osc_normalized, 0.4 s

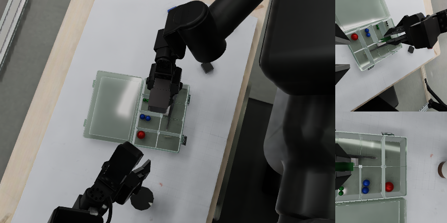R 266 -40 74, -4 34 -94, 99 12 0, 14. L 268 145 194, -22 -60 -77, -94 34 0, 31. Camera 176 216 1103, 7 -22 -97, -96 -29 0

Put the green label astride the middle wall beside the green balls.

[0.002, 0.001, -0.043, 0.000, 0.000, 0.000, 0.87, 0.000, 0.000, 0.000, 0.000, 0.000, 0.000, 0.40]
